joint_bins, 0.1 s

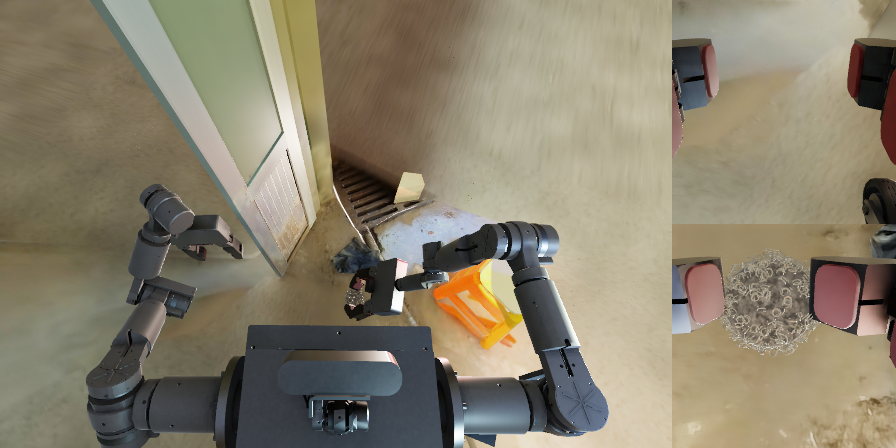R joints -7 95 99 76 -88 -20 13, 341 -51 78, 10 49 -86, 98 -20 0, 29. L joints -129 -78 116 -107 -36 132 -44, 436 407 273, 4 -3 -100, -1 -100 3, 106. Camera 42 0 1432, 40 1 -92, 0 -100 -1

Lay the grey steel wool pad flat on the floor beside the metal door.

128 129 127 128 139 126 120 46 128 128 128 128 128 128 128 255
